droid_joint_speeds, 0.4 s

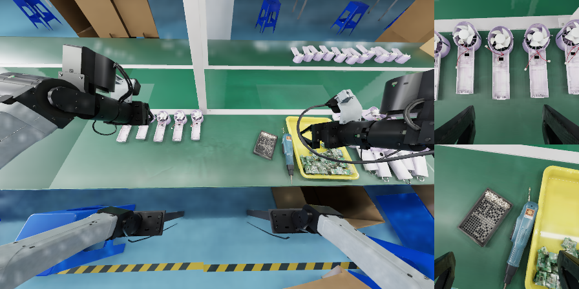R joints -6 60 64 -61 -9 -13, 258 -311 222, 55 10 -83, 18 -98 0, 90. L joints -11 76 71 -52 -7 -8, 336 266 207, 55 2 -84, 0 -100 -2, 59. Camera 51 12 545, 46 -2 -89, -1 -100 2

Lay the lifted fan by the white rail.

[0.00, 0.00, 0.00, 0.00, 0.00, 0.00, 0.07, 0.01, 0.00, 0.01, 0.00, 0.01, 0.00, 0.39]
